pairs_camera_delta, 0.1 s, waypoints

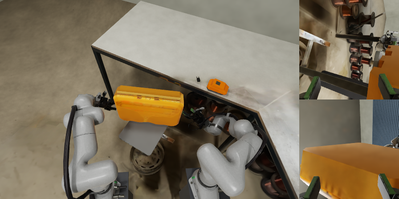R 303 89 1441, -77 -56 -30, -52 28 81, 90. L -282 65 1574, 89 22 40, 46 -51 -73, 91. Camera 2120, -2 -55 -83

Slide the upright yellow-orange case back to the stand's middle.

R: position x=-7 y=-3 z=+9 rotation rx=-0.7 ry=-0.5 rz=-0.4 grip=-1 | L: position x=+12 y=+1 z=+6 rotation rx=-0.4 ry=+0.1 rz=-0.6
